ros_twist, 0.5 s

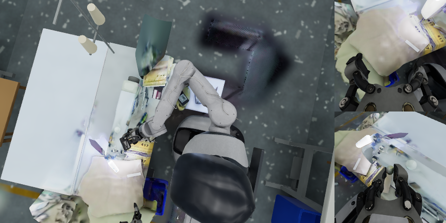R 458 12 275, 69 53 -49, 62 -78 2, 18. L 347 455 196, 74 -29 -60, -36 -93 1, 121. Camera 245 -157 1221, 1 -6 -100, -97 -24 0

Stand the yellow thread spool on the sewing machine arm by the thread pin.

right_twist: {linear: {x: 0.059, y: 0.013, z: -0.007}, angular: {x: 0.10, y: -0.14, z: -0.27}}
right_gripper: {position: 0.000}
left_twist: {linear: {x: 0.000, y: 0.000, z: 0.000}, angular: {x: 0.00, y: 0.00, z: 0.00}}
left_gripper: {position: 0.121}
